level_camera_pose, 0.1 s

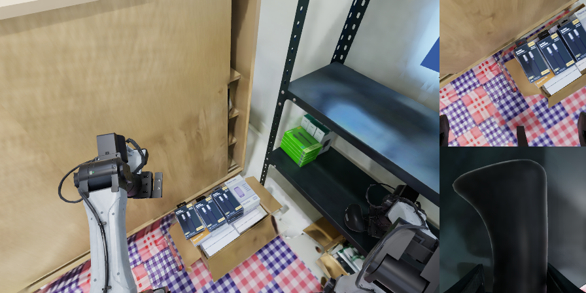R 539 819 336, 23 95 22, -26 27 -93, 45. L -234 576 354, -1 90 44, 100 -1 4, 98. Camera 1264, -1 75 66, 100 2 0
R635705334523595522474527407045 L442644338499590544600499504098

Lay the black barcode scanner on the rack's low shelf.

R642703335525593528473534410000
